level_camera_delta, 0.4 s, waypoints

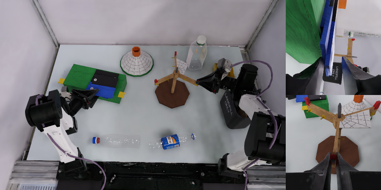R 244 783 536, -90 11 42, 42 0 91, 9. L -237 888 546, 48 12 87, 3 -99 12, 28. Camera 983, -1 86 51, 100 1 0

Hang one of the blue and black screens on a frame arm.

R500500500500500500491 L457504493500500501502
